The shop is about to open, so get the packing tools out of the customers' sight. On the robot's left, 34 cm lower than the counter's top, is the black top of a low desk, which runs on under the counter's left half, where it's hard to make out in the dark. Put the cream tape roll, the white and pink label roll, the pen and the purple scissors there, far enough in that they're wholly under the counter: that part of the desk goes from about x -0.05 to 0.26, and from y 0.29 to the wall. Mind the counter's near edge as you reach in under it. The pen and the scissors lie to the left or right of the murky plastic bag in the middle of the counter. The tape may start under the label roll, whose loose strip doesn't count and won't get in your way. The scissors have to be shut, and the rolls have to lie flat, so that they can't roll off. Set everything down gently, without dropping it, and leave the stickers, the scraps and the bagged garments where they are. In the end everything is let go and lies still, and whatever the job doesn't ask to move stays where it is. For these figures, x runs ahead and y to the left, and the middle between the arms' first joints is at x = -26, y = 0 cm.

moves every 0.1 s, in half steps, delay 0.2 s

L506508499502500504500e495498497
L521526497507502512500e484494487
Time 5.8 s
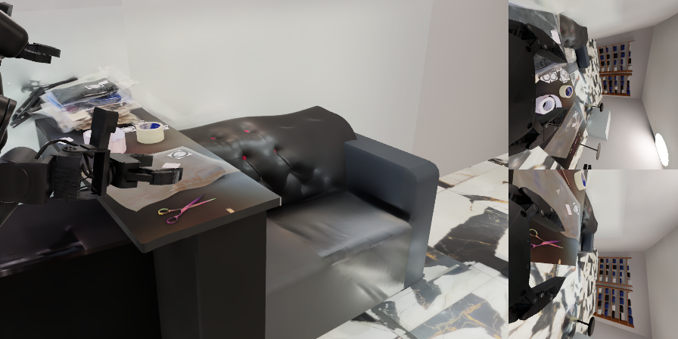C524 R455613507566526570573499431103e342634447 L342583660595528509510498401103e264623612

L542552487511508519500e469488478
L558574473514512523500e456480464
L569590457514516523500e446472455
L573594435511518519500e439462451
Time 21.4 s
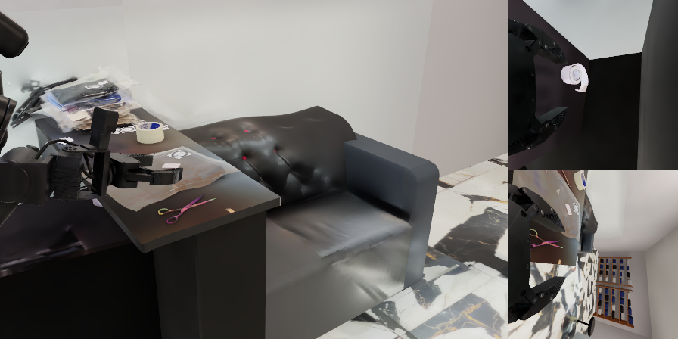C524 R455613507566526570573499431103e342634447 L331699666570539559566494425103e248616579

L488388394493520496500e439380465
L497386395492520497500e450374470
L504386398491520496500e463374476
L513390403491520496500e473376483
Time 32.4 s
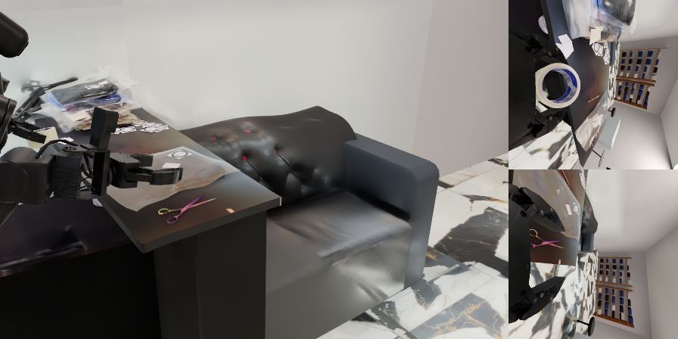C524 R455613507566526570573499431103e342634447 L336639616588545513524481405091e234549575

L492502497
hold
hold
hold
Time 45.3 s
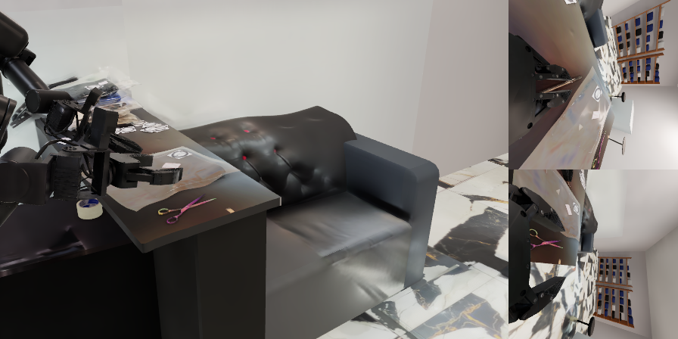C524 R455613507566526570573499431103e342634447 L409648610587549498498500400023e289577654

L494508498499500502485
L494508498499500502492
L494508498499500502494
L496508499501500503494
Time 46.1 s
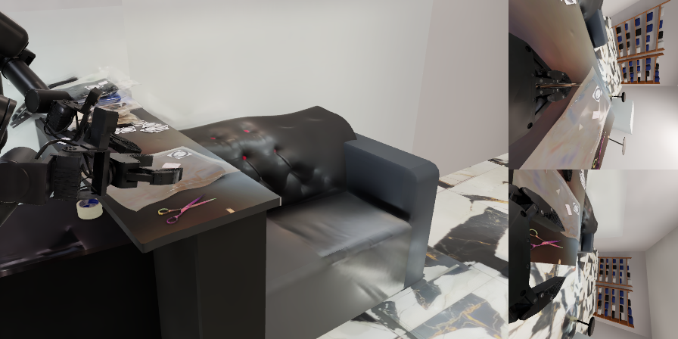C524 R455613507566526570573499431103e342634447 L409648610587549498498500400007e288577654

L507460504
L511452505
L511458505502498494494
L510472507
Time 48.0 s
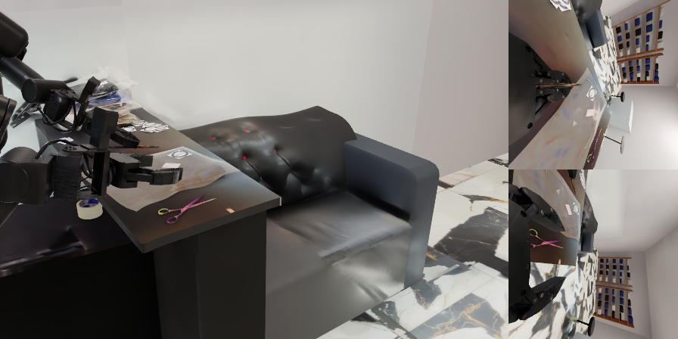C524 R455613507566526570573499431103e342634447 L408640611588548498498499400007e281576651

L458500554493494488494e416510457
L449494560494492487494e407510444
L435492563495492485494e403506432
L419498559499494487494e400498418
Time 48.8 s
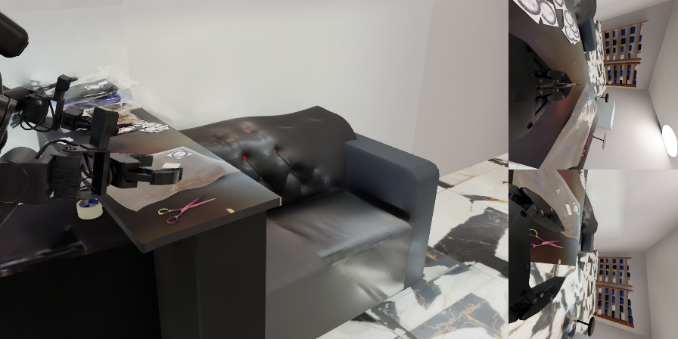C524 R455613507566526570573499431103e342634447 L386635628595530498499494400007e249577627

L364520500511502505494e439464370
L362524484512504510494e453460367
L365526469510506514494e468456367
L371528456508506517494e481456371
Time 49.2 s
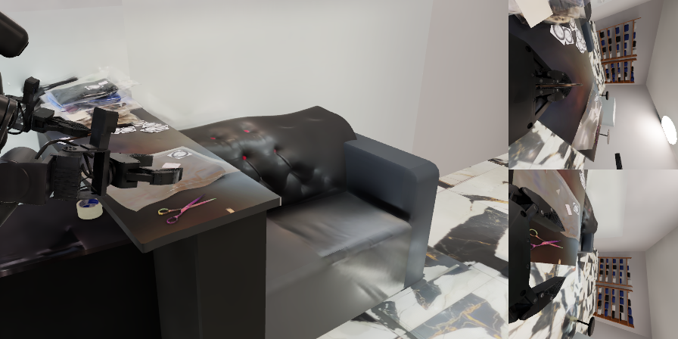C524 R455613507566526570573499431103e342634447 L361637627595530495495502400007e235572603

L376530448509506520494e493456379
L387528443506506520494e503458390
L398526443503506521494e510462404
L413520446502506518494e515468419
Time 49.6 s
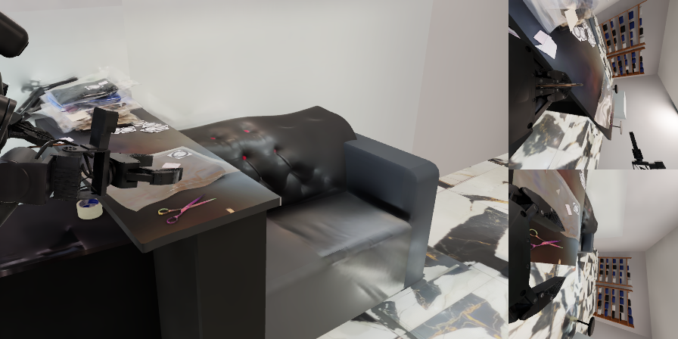C524 R455613507566526570573499431103e342634447 L336642617591540490486508401007e231565579

L430516454502506516494e515474436
L446514465500504512494e513482454
L467508481499502509494e509488472
L486504493e505492489
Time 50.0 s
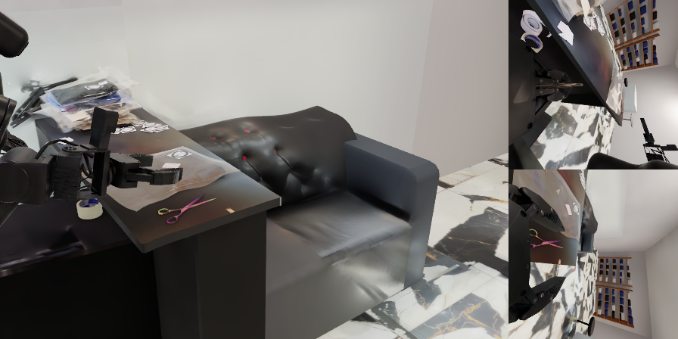C524 R455613507566526570573499431103e342634447 L320646605585551486479508403007e234559563

L494502498
L496502499
hold
hold
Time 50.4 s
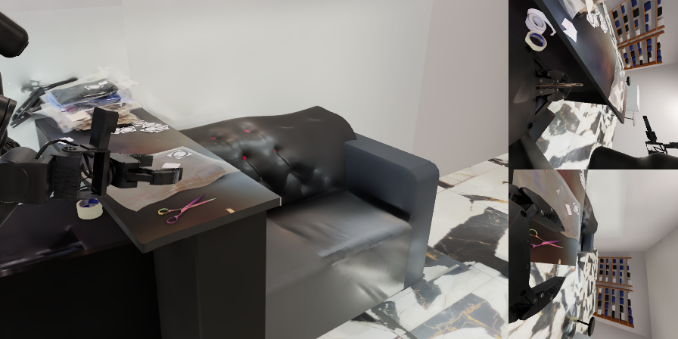C524 R455613507566526570573499431103e342634447 L318646604584552485479507403007e234559561

hold
L497506505500498500494e499504497
L497520519501492498494e498522496
L499542538502482497494e497548493
L500564555503474495494e497574493
L505582565502470494494e500598493
L514600574500466493494e507618497
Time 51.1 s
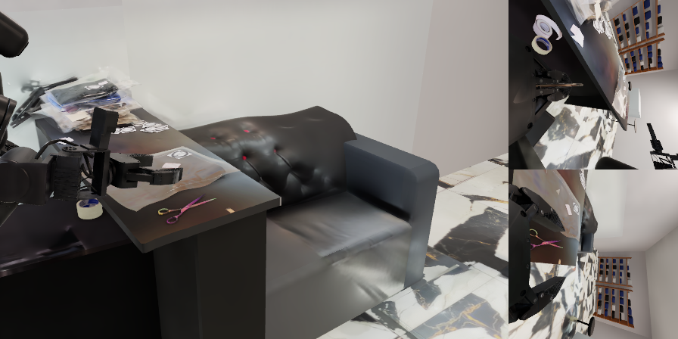C524 R455613507566526570573499431103e342634447 L317654611585552496489509401007e234568560

L527614575499464490494e518632502
L544626572497466491494e530642510
L562636566497468491494e544648517
L584636562494470491494e560646525
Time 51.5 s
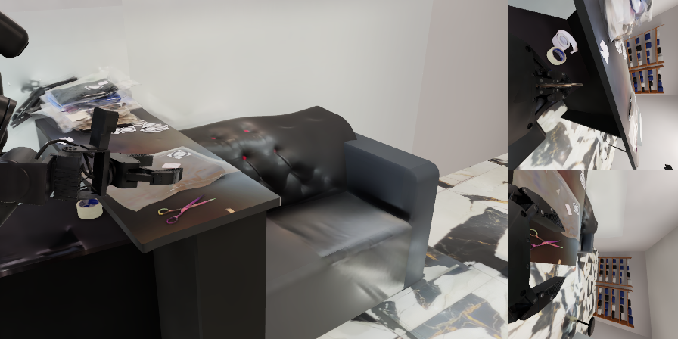C524 R455613507566526570573499431103e342634447 L319678625585550517515508401007e238590560

L601636554491474492494e572640533
L618622546493480493494e582628539
L628612538495484497494e589614543
L634594532497488498494e592598546
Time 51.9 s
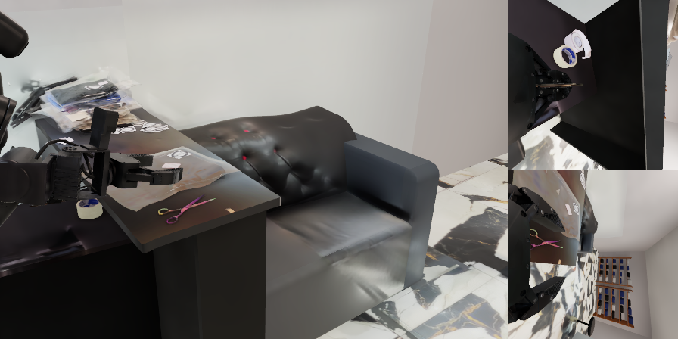C524 R455613507566526570573499431103e342634447 L335707636582549531534502406007e250616565

L632576529497492498494e590582545
L621558526e584564543
L603542522500498500494e571548537
L577528517e554532528
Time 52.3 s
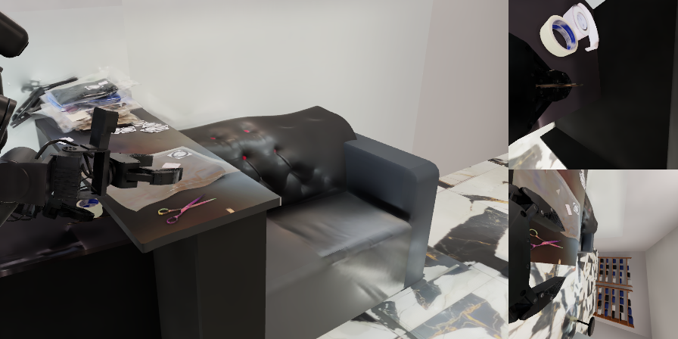C524 R455613507566526570573499431103e342634447 L359725641579550535541500409007e266632572

L548512510e533518519
L522504507e513508509
L505500503
hold
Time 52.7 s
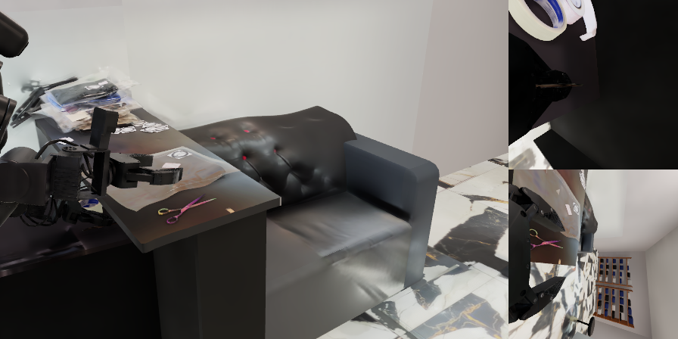C524 R455613507566526570573499431103e342634447 L369728643579550536541500409007e274638576

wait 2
L501510503
L501520503
L502522501
L504516501e498500537
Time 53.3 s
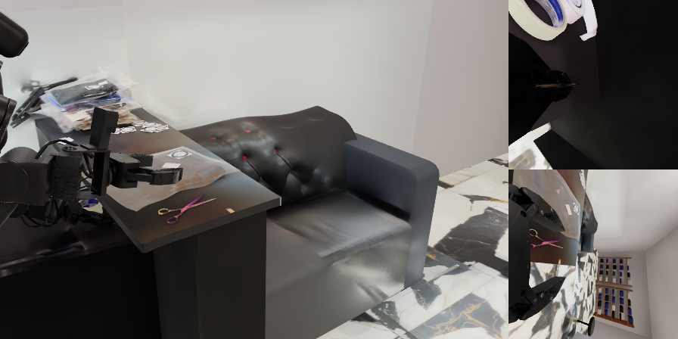C524 R455613507566526570573499431103e342634447 L369730643579550536542500409007e275638577

L503512499e493496541
L501512498
L500508500500500500517
L500506500499500502517
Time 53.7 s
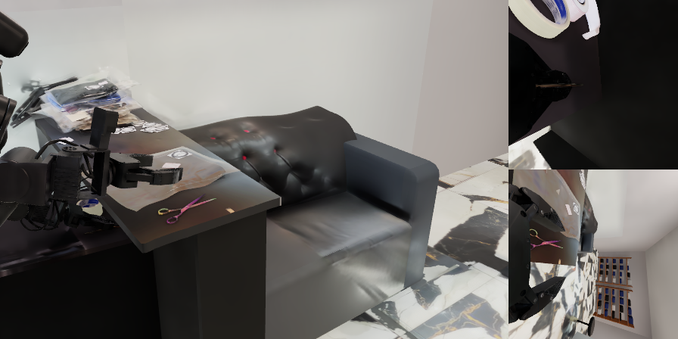C524 R455613507566526570573499431103e342634447 L369733643579550536541500409007e276639582

L497506498499500502514
L496506499499500502506
L496506499
L496506499
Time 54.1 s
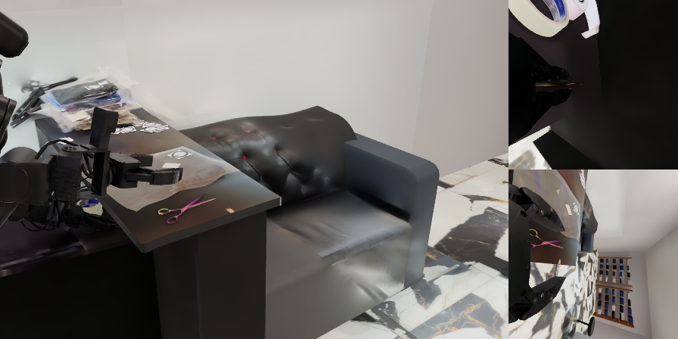C524 R455613507566526570573499431103e342634447 L370733643579549536541500409021e276639583

L496504499
L496504499
L492494497499498502540
L486482496499498502540
L484472495500500500540e460478514
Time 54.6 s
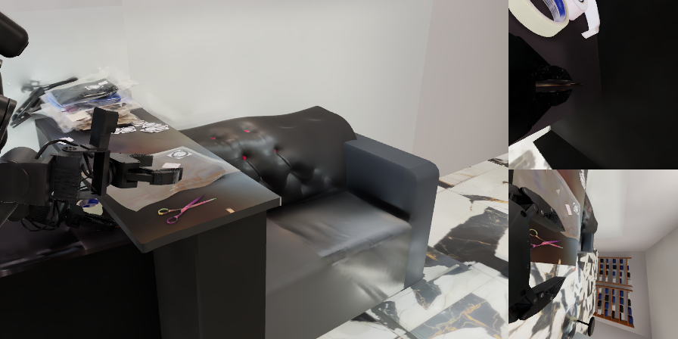C524 R455613507566526570573499431103e342634447 L370733643579550536541500409027e275638583

L489466498501500498540e459478523
L492470490503504499540
L497482491501502498530
L499492497501502498516
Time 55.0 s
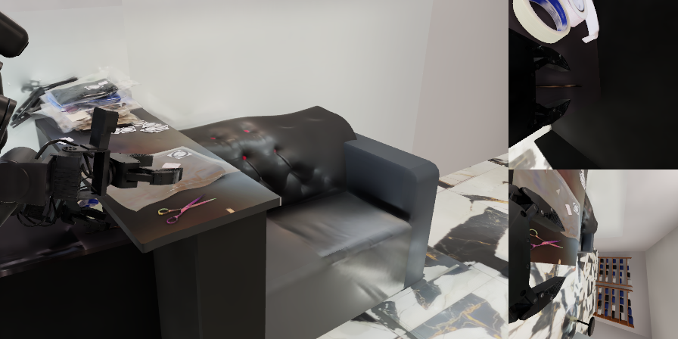C524 R455613507566526570573499431103e342634447 L367728642578550536542500409086e269635584

L504494501501502498506
L504494501
L506494499
L506494499
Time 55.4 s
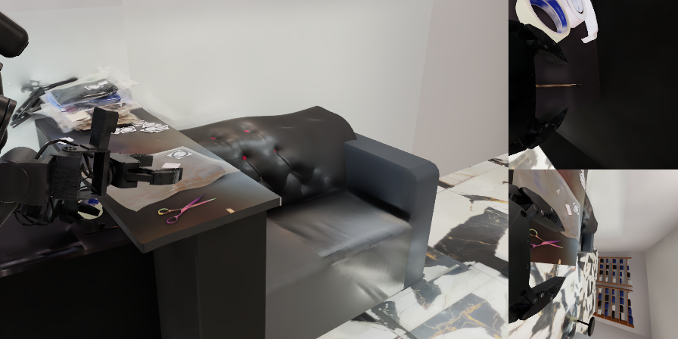C524 R455613507566526570573499431103e342634447 L366727642578550536542500409103e267634584

L504494501
L503496499
L503498499
hold
hold
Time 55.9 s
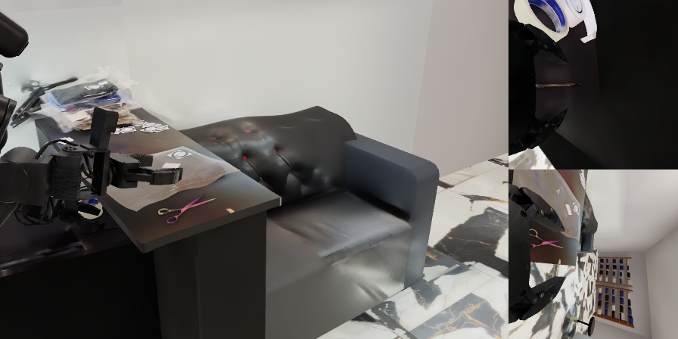C524 R455613507566526570573499431103e342634446 L366727642579550536541500409103e267634585

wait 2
R502512508498500503500e504500498
R503546528495500511500e518500490
R501584550487500520500e531498482
R487616563478498526500e543496478
R474624562474494526500e545496479
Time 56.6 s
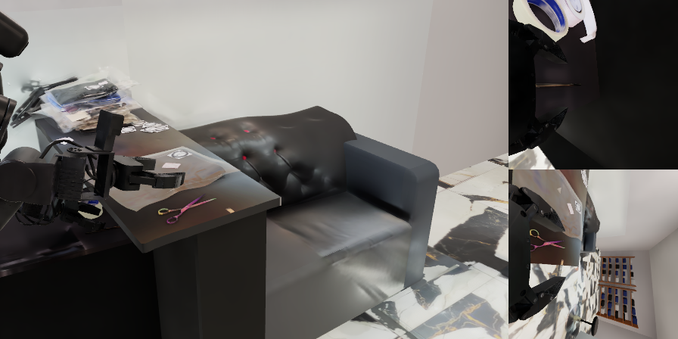C524 R456619510566532568572501430103e344633445 L366727642579550536541500409103e267634585

R467612550474494521500e538496482
R473574530481496514500e525496488
R486530515492496505500e510498495
R498506503
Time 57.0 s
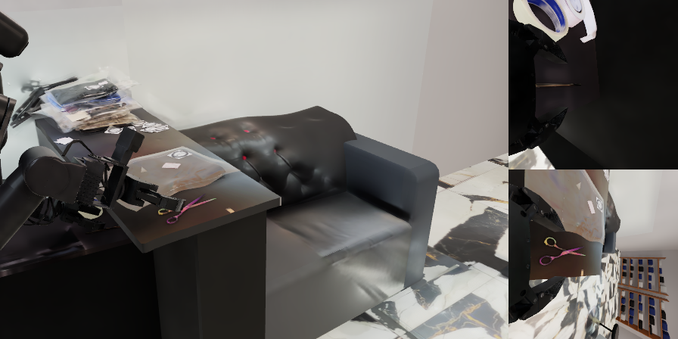C524 R452642520558554561572500431103e351633442 L366727642579550536541500409103e267634585

hold
hold
hold
R512516508499500502460
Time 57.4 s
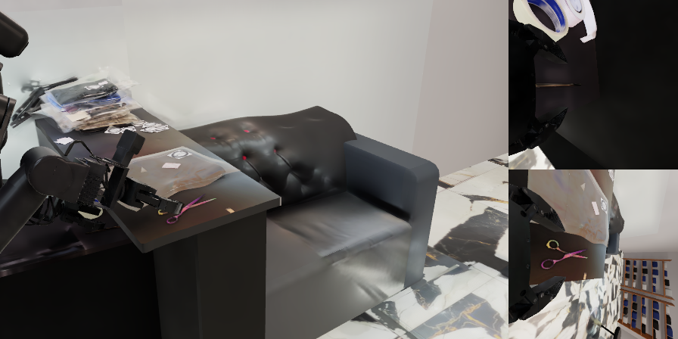C524 R451644521557555561573500432103e352632441 L366727642579550536541500409103e267634585

R525530516499500502460
R517526514500500500460
R506520506500500500464
R498512499500500500466
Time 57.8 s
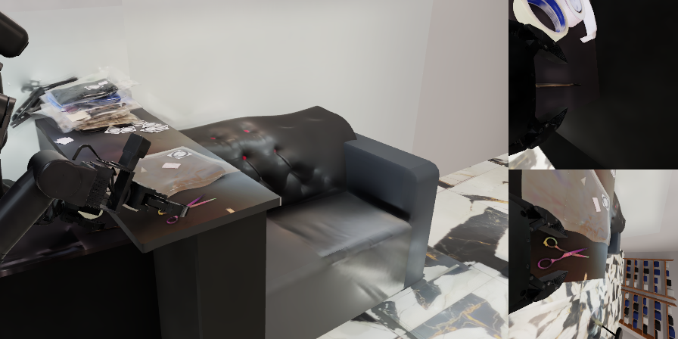C524 R454648523557556560573500432074e354633441 L366727642579550536541500409103e267634585

R496506495500500500475e497490486
R495506492499500502472e500490486
R499508490498502503481
R501510491498502503469
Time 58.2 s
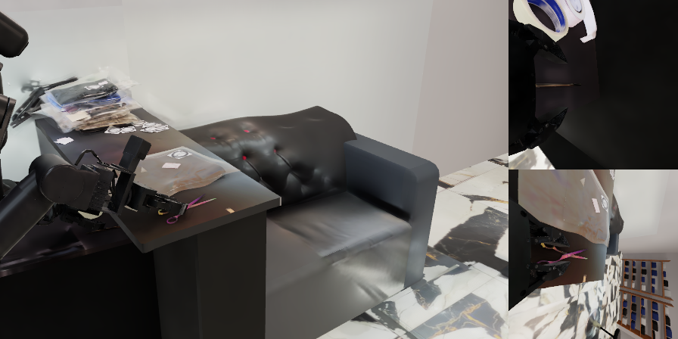C524 R454648524557554562574500433035e353632440 L366727642579550536541500409103e267634585

R501510491496502502476
R502510489497502501486
R502510489497502501487
R500510493498502503487
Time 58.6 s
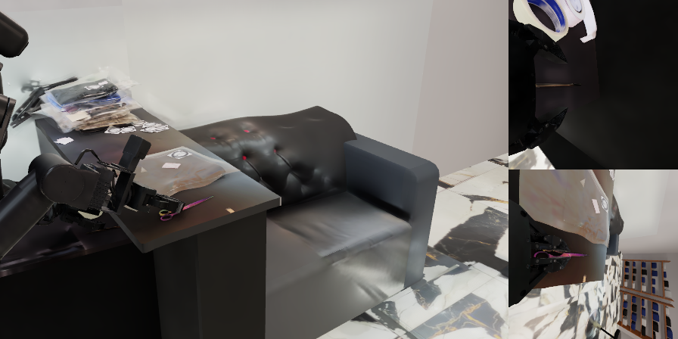C524 R454648524557554562574500433014e354632440 L366727642579550536541500409103e267634585

R500510493498502503487
R500478493
R500444493
R504448501
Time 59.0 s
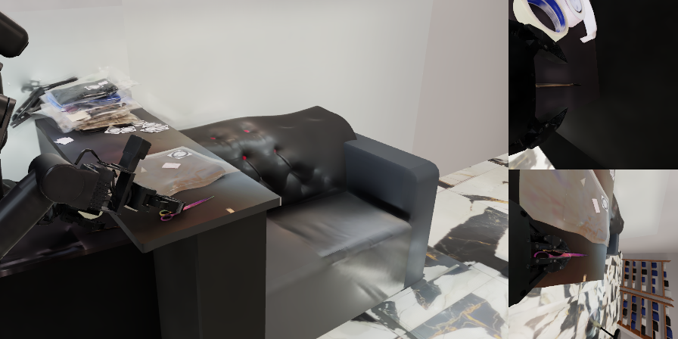C524 R453648523556555561574500432014e354632440 L366727642579550536541500409103e267634585

R511462505503500492490e516500501
R502490504e503496492
R502494501
R501496503
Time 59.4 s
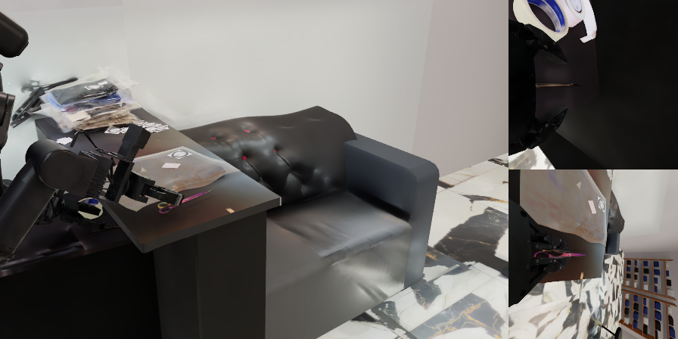C524 R454642522557556560573500432014e359634442 L366727642579550536541500409103e267634585

R501494503
R499496502
hold
hold
hold
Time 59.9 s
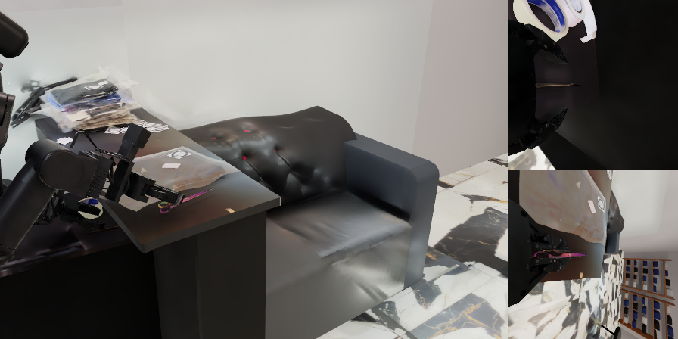C524 R454641522557556560573500432014e360633442 L366727642579550536541500409103e267634585

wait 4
R500498507502498501490e504502505
R500496529508494503490e511506512
R501492560515488503490e520512520
R498486592521478504490e531516532
R491478616526472505490e544520543
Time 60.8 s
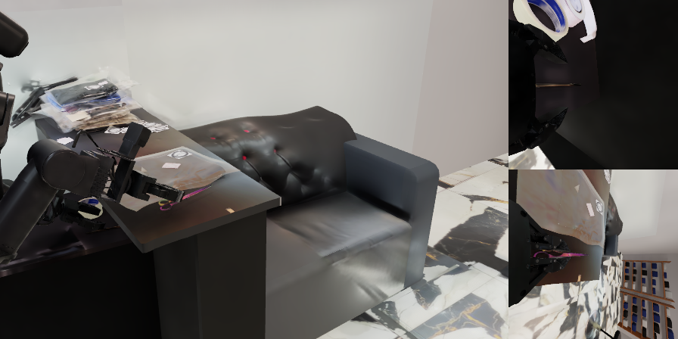C524 R453640528553553566576504435014e362635444 L366727642579550536541500409103e267634585

R483468639529466502490e552520553
R469460657531458504490e559518560
R455454669531452504490e569514566
R440446673529446500490e576508574
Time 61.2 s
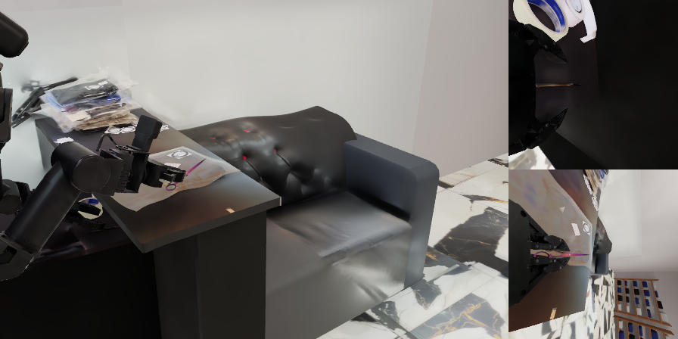C524 R450635551536541584588515454014e370637451 L366727642579550536541500409103e267634585

R416446672527442496490e577502579
R397448665522438493490e579492580
R378460650515434488490e581484581
R370472630510434485490e581474581
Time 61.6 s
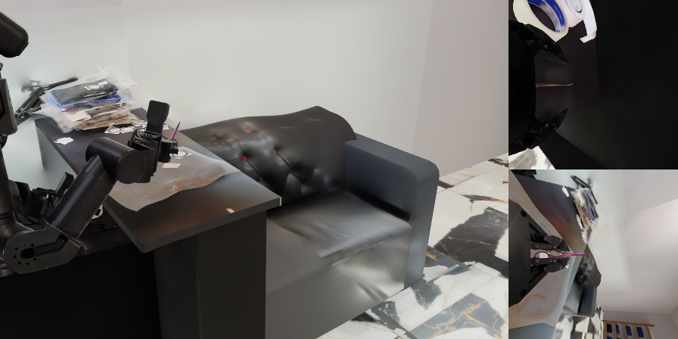C524 R435625585500523597598520495014e384638465 L366727642579550536541500409103e267634585

R364490607504432483490e576466581
R366510582497434479490e571460577
R376528558493438474490e566454571
R392544534490440472490e561450564
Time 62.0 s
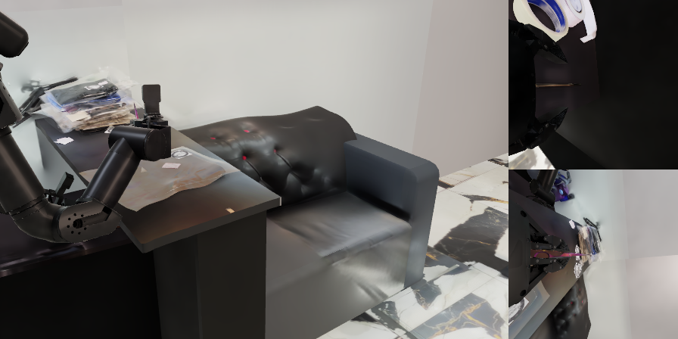C524 R405621610452521585587507548014e400632482 L366727642579550536541500409103e267634585

R415558514485446471490e553448558
R437566497483452472490e545448551
R457566486483458475490e538452544
R476560482482466476490e532456535
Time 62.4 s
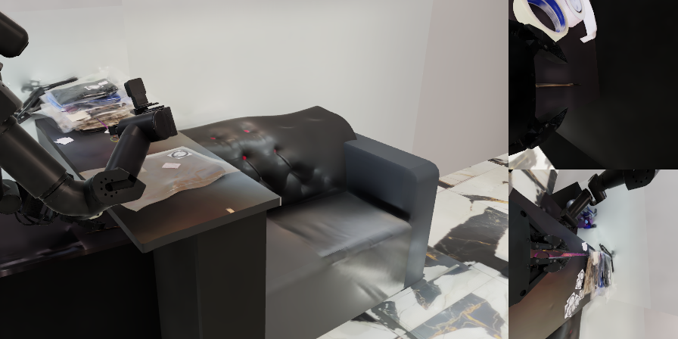C524 R386632613428539558562498578014e411623494 L366727642579550536541500409103e267634585

R490552479484474480490e525462528
R498538484489482483490e517472521
R502524489492490490490e510484514
R499508497496496495490e505492508
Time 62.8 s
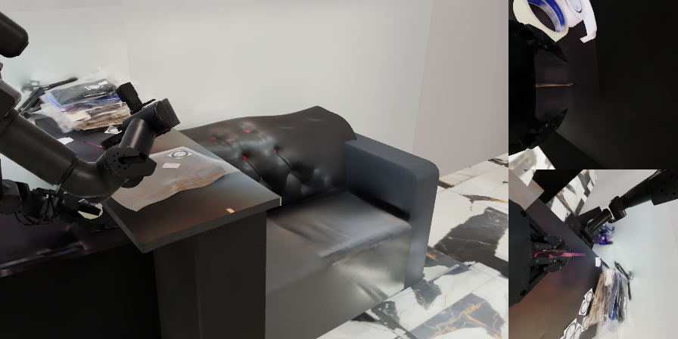C524 R383642608425554538545500589014e416616499 L366727642579550536541500409103e267634585

hold
hold
hold
hold
